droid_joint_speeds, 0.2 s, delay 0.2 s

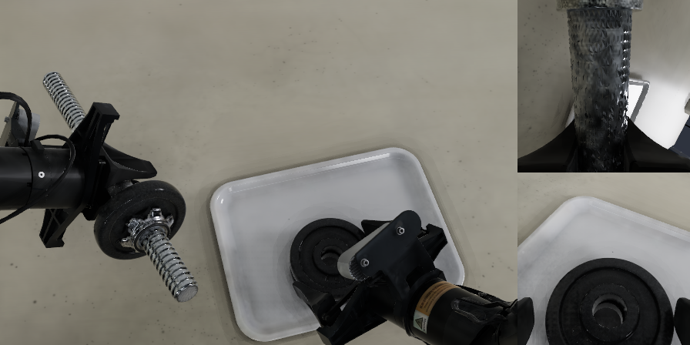R joints 41 104 -15 2 -50 1, 258 -91 48, 62 49 -61, 62 -79 0, 99. L joints -4 105 -47 -83 45 28, 346 120 102, 28 -72 -63, 45 -48 75, 21. Camera 9 15 707, 48 -4 -87, -7 -100 0

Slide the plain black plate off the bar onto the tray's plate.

[0.01, -0.19, -0.02, 0.02, 0.21, -0.01, 0.00, 0.00, 0.00, 0.00, 0.00, 0.00, 0.01, 1.00]
